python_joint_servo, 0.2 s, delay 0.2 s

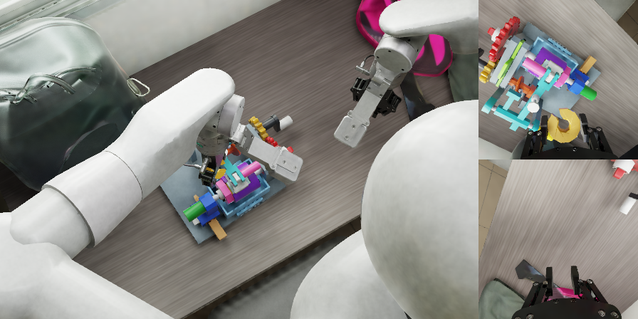R joints 102 61 -129 -117 5 23 59, 315 -248 185, 0 -1 -100, 87 49 0, 24. L joints -92 27 111 -101 -7 22 -68, 355 64 208, 0 0 -100, -64 77 0, 42. Camera 52 198 1220, 27 -16 -95, -51 -86 0
right.servo_j([1.785, 1.066, -2.251, -2.043, 0.094, 0.399, 1.034])
right.gripper.move(0.024)
left.servo_j([-1.604, 0.475, 1.934, -1.761, -0.122, 0.377, -1.185])
left.gripper.move(0.042)

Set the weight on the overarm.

left.servo_j([-1.583, 0.438, 1.951, -1.659, -0.269, 0.599, -1.097])
left.gripper.move(0.000)
